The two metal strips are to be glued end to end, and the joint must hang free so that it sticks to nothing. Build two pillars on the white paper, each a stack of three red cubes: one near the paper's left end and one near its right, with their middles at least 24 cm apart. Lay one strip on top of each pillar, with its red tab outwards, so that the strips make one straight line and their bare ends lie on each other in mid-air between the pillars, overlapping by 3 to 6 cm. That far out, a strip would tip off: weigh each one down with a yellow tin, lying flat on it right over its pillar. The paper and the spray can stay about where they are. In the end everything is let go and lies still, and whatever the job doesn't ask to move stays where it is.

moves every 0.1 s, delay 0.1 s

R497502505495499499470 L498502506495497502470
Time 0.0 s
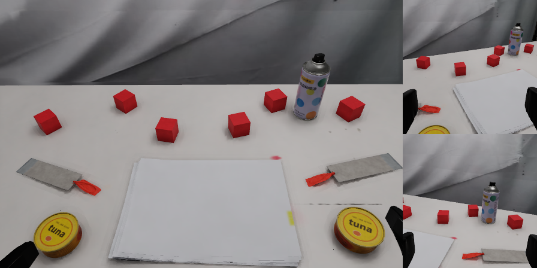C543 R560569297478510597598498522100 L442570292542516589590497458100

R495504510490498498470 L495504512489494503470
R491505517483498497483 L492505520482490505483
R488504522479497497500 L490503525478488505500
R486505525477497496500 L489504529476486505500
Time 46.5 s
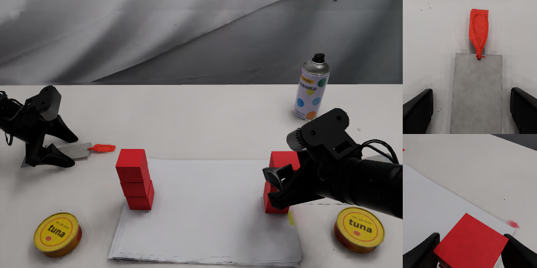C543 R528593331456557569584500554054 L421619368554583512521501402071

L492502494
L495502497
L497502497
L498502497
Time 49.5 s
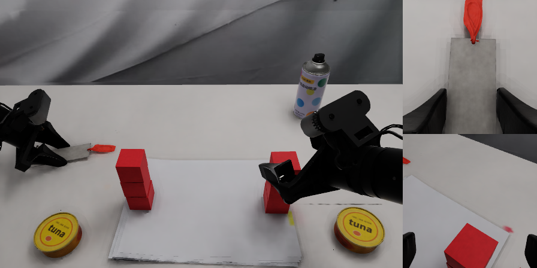C543 R531584328456555571585500552098 L419619366555582513521501402046

R557537473493521497500
R561541471492522497500
R561540471493522497500
R548529478496518498500
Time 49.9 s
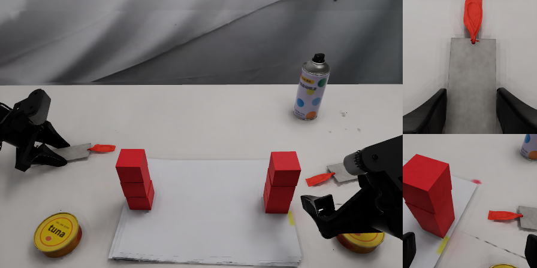C543 R549597318475564573595501532098 L419619366555582513521501402046

R536520485498513499500
R520507494501508500500
R509501499502504500500
R503499501
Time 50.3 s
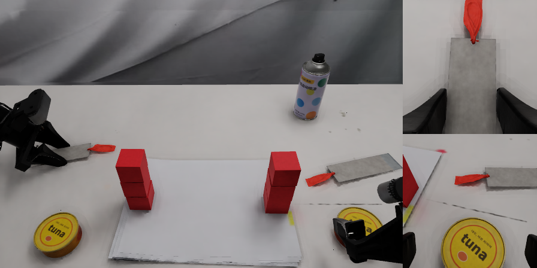C543 R560604313486566573598500519098 L419619366555582513521501402046

R502499501
hold
hold
hold
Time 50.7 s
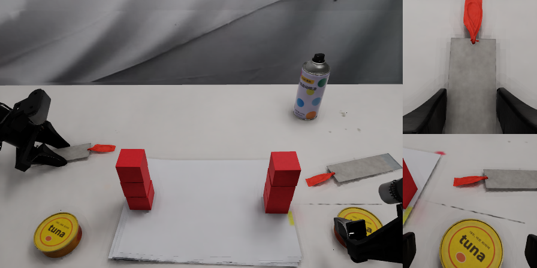C543 R560603313486565574598500519098 L419619366555582513521501402046

hold
hold
hold
R500504501498500500500 L500493500
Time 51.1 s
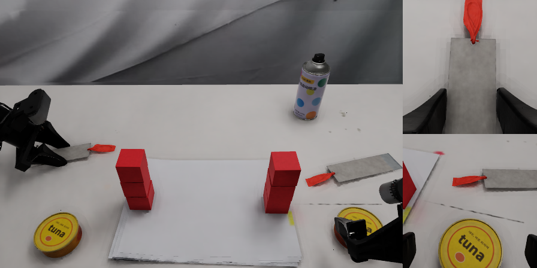C543 R561603313487565574598500518098 L419619366555582513521501402046

R500508502 L500487500
R499513503496500499500 L508474497502500500490
R499515506496500499500 L517462494503501500490
R499516506496500499500 L535449489503501499490
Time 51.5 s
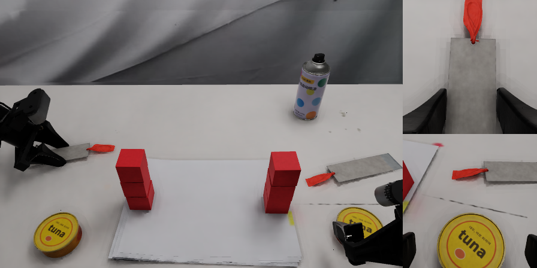C543 R561607313487569571598500518098 L418618365554583513521501402046

R499515508497500499500 L552441486504502497490
R498515509497500499500 L563439483504502496490
R498515510497500499500 L566439481504502495490
R498512509 L567442481504502495490
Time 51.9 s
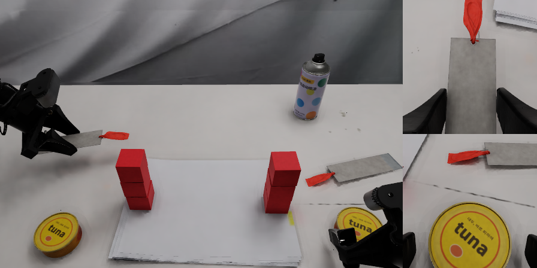C543 R561614313489573567598499517098 L433603361555583514518504402045

R498508508499499500500 L568444480503502495490
R498503506 L571450478502502495490
R498500505 L573455476501503496490
R498498504 L575463474500504496490
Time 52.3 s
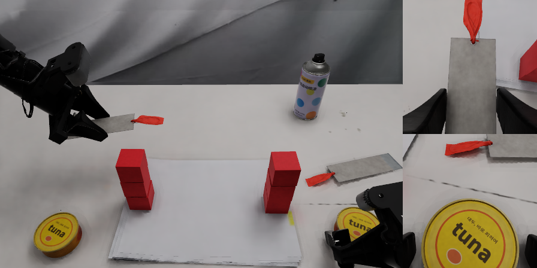C543 R561617314489575565598499517098 L454589355557581514515506401045

R498498504 L575469473499505496490
R498498504 L575476473498506496490
R498498504 L575480474498506496490
R498498504 L574483476499506497490
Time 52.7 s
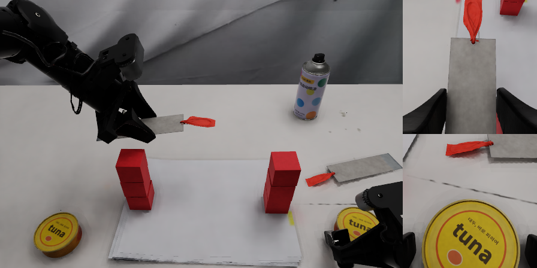C543 R561617315489575565598499518098 L478584347559581507507503400045

R499499502 L573488476499506497490
L568495477499505497490
L563498478499505497490
L549498483500503497490
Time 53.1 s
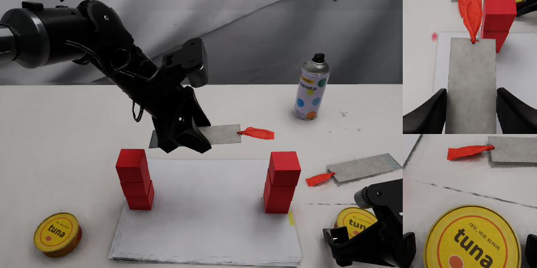C543 R560617315488574566598499518098 L501584339560580500500501400045

L537496488500502497490
L521492493
L511489498501499497490
L505486499501499497490
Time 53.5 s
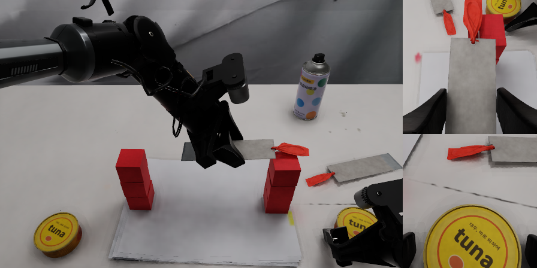C543 R560617315488574566598499518098 L512588335560580498496500400045

L504486499501499497490
L503486499
L503486498
L503487499
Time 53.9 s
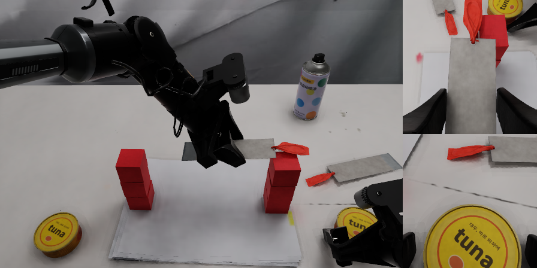C543 R560617315488574566598499518098 L512588335560580498497500400045

L503488499
L502491499
L501495499
L500499498
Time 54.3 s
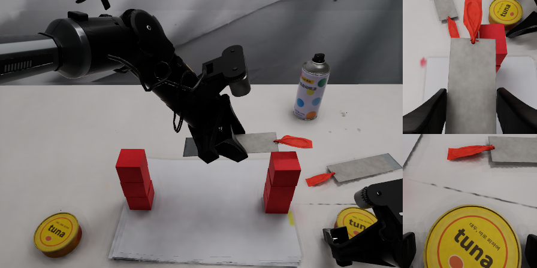C543 R560617315488574566598499518098 L513585336562579500498501400045

hold
hold
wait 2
R500500500500500500460 L504504495499501499490
R500500500500500500460 L508506490498502498490
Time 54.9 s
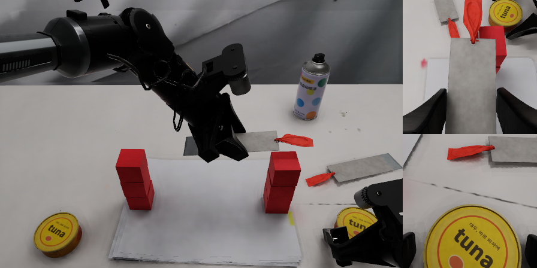C543 R560617315488574566598499518091 L513584336562578500498501400045

R500500500500500500460 L511512486497503497490
R500500500500500500460 L513517484497503496490
R500500500500500500460 L509517490498502497490
R500500500500500500460 L505516496
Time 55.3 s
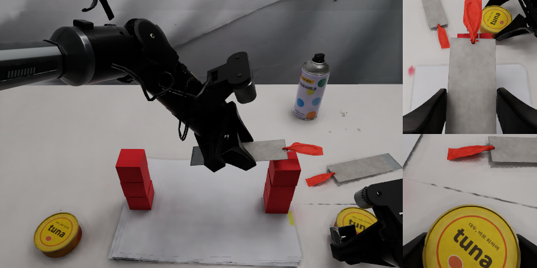C543 R560617316488574566598499518072 L516586331565576495496498400045

L502513500
L501510501
L500509500
L500509500
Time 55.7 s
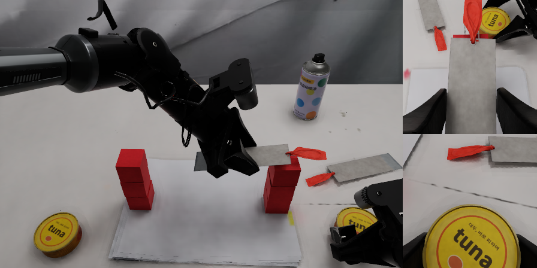C543 R560617316488574566598499518072 L517588331566575495495497400045

L500509500
L500508500
L500507500
L500505500
L500502500
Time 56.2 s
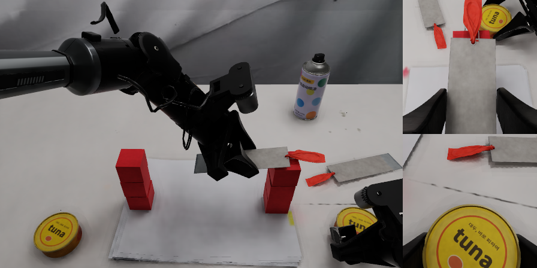C543 R560617316488574566598499518072 L517589331566575495495497400045

hold
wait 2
R500487500 L500500500501499501490
R500475500
R497453500503495497490 L501499499502498502490
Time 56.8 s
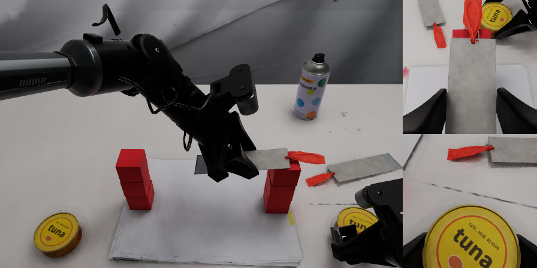C543 R560615315488575566598499518072 L517590331565575495495497400045

R493437501505490494490 L500499500502498503490
R487426500507483490490 L500499500503498504490
R482422499507477488490 L500498499503498504490
R479425497504471488490 L499499499503498503490
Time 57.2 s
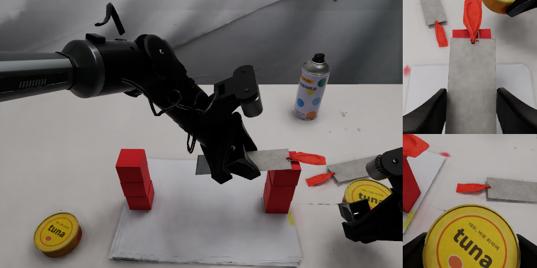C543 R559595316487571569595491528072 L518590331564577498497500400045

R474427496500468491490 L499499500502498502490
R473443495496467495490
R476460494492468497490
R478488496487471500490
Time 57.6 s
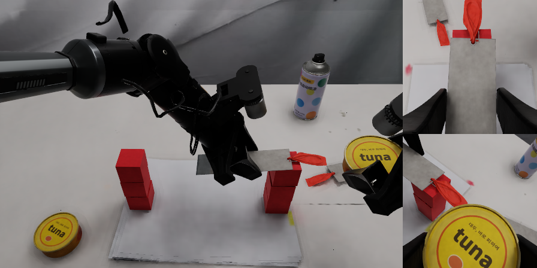C543 R552574317472574562579481558072 L518590330562578500498501400045

R477507498483473502490
R469513509485473503490
R461510518489471503490
R456502525495471503490
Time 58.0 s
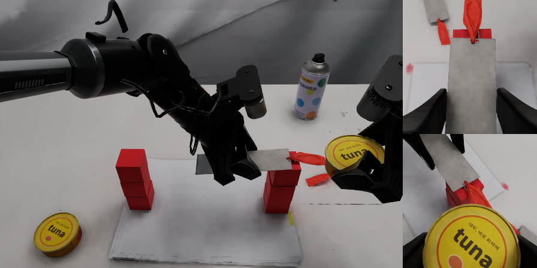C543 R545577319458583537559493581072 L518590330562579501499502400045

R452498527499471503490
R459496520500477503490
R467495514501482503490
R479494504500489502490
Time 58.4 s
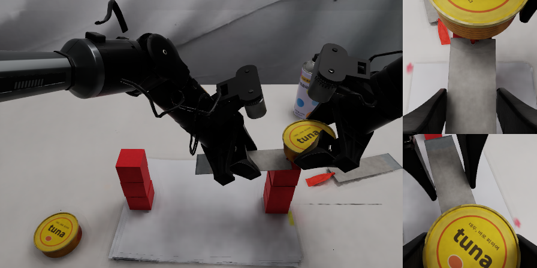C543 R534579330449583523536495593072 L518590330562579501499502400045

R486493499500494502490
R491493496500496503490
R493494495499497502490
R493494495499497502490
